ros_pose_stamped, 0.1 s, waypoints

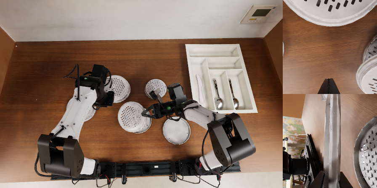R 245 9 113, -12 92 -38, 30 -33 -89, 12. L 297 187 137, 5 -8 -100, -11 -99 7, 0. Camera 35 45 931, 36 -3 -93, -3 -100 2
right_pose: {position: {x: 0.2451, y: 0.0087, z: 0.1126}, orientation: {x: -0.815, y: -0.159, z: -0.037, w: 0.556}}
right_gripper: {position: 0.0120}
left_pose: {position: {x: 0.2973, y: 0.1867, z: 0.1370}, orientation: {x: 0.997, y: -0.055, z: 0.027, w: 0.037}}
left_gripper: {position: 0.0000}

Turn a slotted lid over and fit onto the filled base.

right_pose: {position: {x: 0.2568, y: -0.0020, z: 0.1257}, orientation: {x: -0.841, y: -0.073, z: 0.057, w: 0.534}}
right_gripper: {position: 0.0000}
left_pose: {position: {x: 0.2583, y: 0.1742, z: 0.0992}, orientation: {x: 0.999, y: 0.032, z: 0.006, w: 0.014}}
